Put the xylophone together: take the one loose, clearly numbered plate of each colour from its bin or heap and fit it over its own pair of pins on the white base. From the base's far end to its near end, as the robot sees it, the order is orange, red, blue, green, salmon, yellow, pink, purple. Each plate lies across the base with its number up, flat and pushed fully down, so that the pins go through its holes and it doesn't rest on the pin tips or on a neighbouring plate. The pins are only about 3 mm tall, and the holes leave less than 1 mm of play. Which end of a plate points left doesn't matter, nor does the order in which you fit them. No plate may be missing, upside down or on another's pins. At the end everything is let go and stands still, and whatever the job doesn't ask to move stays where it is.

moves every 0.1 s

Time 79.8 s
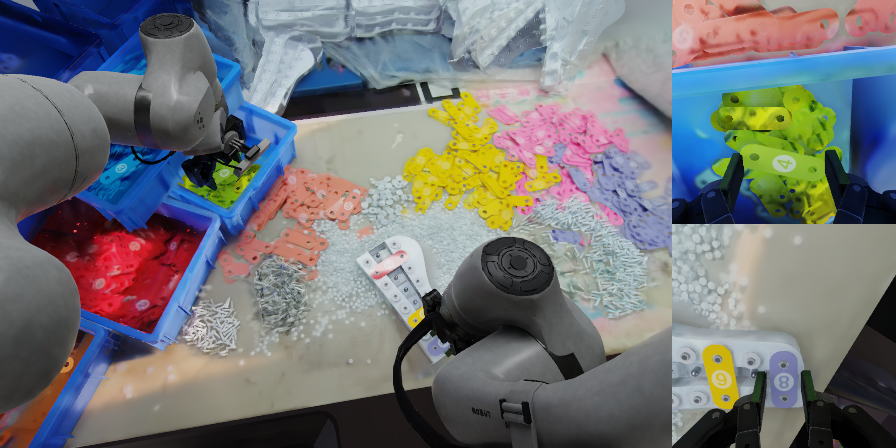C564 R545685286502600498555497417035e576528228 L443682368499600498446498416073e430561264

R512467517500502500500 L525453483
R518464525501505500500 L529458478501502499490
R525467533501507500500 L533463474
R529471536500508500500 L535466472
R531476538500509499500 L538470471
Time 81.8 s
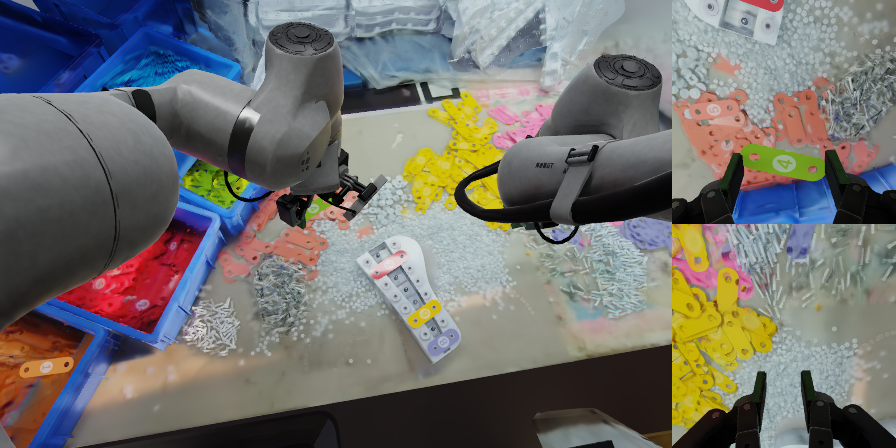C564 R581672341502600501517501401035e579532250 L490664337500600495441496419073e442544246

R522497541498511502500 L538500475504501499490
R522497541497511502500 L538501475504502499490
R522498542497512502500 L537502475504502499490
R522498542498512502500 L537503475504502499490
R521499542498512502500 L537505476504502499490
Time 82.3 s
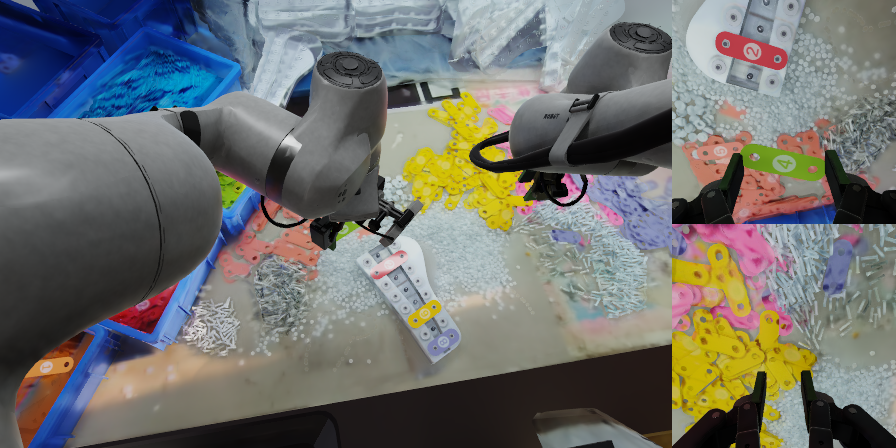C564 R591674356503600501506501400035e579538262 L503667328500600494440495420073e446544245

R521500542498512502500 L537507477504501499490
R520500542498513503500 L538509477504501499490
R520501542498513503500 L538512478504502499490
R520502542498513503500 L539514478504502499490
R521503543498513503500 L539516479504502498490
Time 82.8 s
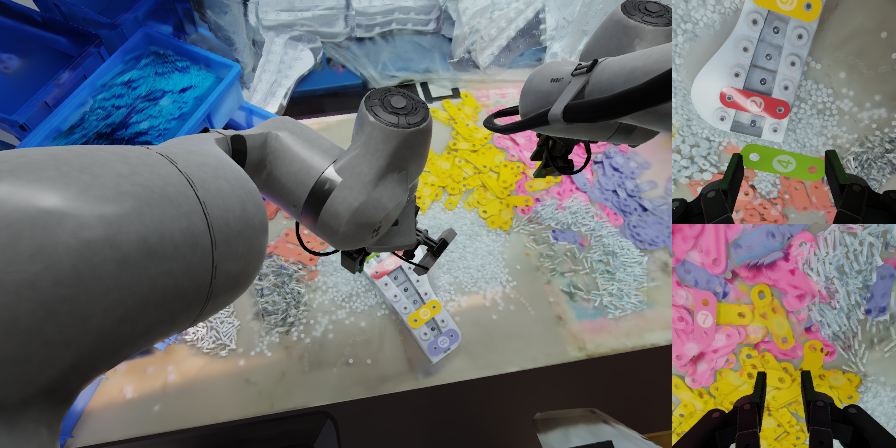C564 R600677370503600501494501400035e580545273 L515672320499600495439495421073e450545244

R520504543499513503500 L538517480504501498490
R520506543499512503500 L537518480503501498490
R512502531499510503500 L528513486503501498490
R510503528498509503500 L526513488503502498490
R508503525498509503500 L524512490503502498490
